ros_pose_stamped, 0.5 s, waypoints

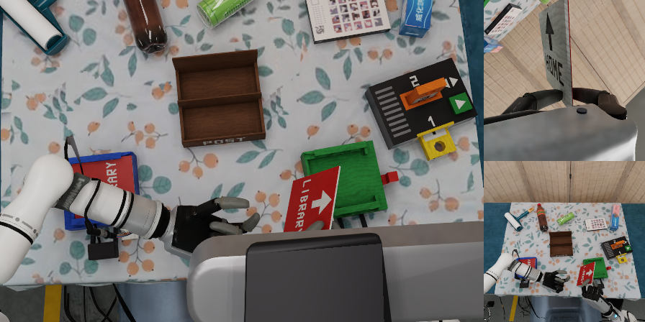R 271 -132 249, 100 5 -7, 1 79 62, 4, tips -9 87 124, -7 118 130, -14 92 79, -32 91 75, -51 96 71. L 301 -30 177, 30 -89 33, -48 -45 -75, 23, tips -3 73 134, -2 121 141, 8 87 85, 26 89 81, 44 95 78. Camera 203 -7 1102, 19 -1 -98, -8 -100 0
right_pose: {position: {x: 0.2707, y: -0.1320, z: 0.2492}, orientation: {x: 0.223, y: 0.697, z: 0.238, w: 0.639}}
right_gripper: {position: 0.0043}
right_thumb: {thumb_x: -0.0089, thumb_y: 0.0874, thumb_z: 0.1240}
right_index: {index_x: -0.0068, index_y: 0.1179, index_z: 0.1299}
right_middle: {middle_x: -0.0144, middle_y: 0.0915, middle_z: 0.0794}
right_ring: {ring_x: -0.0322, ring_y: 0.0911, ring_z: 0.0746}
right_little: {little_x: -0.0513, little_y: 0.0962, little_z: 0.0714}
left_pose: {position: {x: 0.3014, y: -0.0298, z: 0.1769}, orientation: {x: 0.270, y: -0.510, z: 0.806, w: 0.129}}
left_gripper: {position: 0.0230}
left_thumb: {thumb_x: -0.0034, thumb_y: 0.0732, thumb_z: 0.1342}
left_index: {index_x: -0.0017, index_y: 0.1210, index_z: 0.1411}
left_middle: {middle_x: 0.0080, middle_y: 0.0869, middle_z: 0.0855}
left_ring: {ring_x: 0.0256, ring_y: 0.0886, ring_z: 0.0808}
left_little: {little_x: 0.0442, little_y: 0.0950, little_z: 0.0780}

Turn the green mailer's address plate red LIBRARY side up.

right_pose: {position: {x: 0.2710, y: -0.1386, z: 0.2548}, orientation: {x: 0.256, y: 0.684, z: 0.266, w: 0.629}}
right_gripper: {position: 0.0000}
right_thumb: {thumb_x: -0.0089, thumb_y: 0.0873, thumb_z: 0.1240}
right_index: {index_x: -0.0068, index_y: 0.1177, index_z: 0.1297}
left_pose: {position: {x: 0.3081, y: -0.0628, z: 0.1714}, orientation: {x: 0.269, y: -0.511, z: 0.806, w: 0.128}}
left_gripper: {position: 0.0202}
left_thumb: {thumb_x: -0.0034, thumb_y: 0.0730, thumb_z: 0.1343}
left_index: {index_x: -0.0017, index_y: 0.1213, index_z: 0.1412}
left_ring: {ring_x: 0.0256, ring_y: 0.0886, ring_z: 0.0809}
